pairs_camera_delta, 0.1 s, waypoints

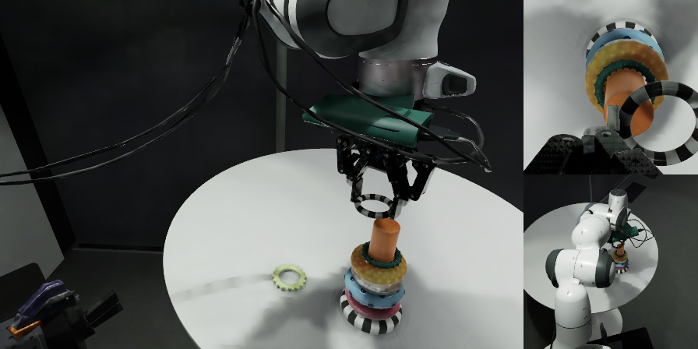R 171 44 485, 4 88 48, -70 -32 63, 59. Camera 500, -3 -88 -48

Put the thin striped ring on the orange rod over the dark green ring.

position x=+8 y=+3 z=-3 rotation rx=+0.3 ry=-0.4 rz=+0.9 grip=-17
